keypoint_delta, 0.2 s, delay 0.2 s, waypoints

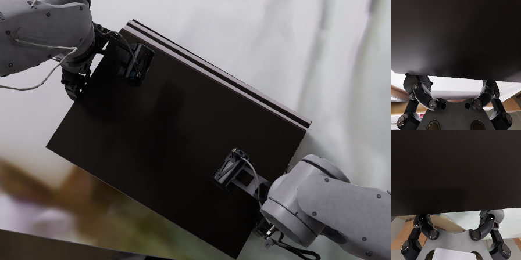R 147 840 10, 1 100 -1, 63 1 77, 121. L -197 835 263, -1 100 0, -36 0 -93, 121. Camera 877, 0 99 17, 100 0 0

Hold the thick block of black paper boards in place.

R515496494496500502495500503 L488498507512500496488500504
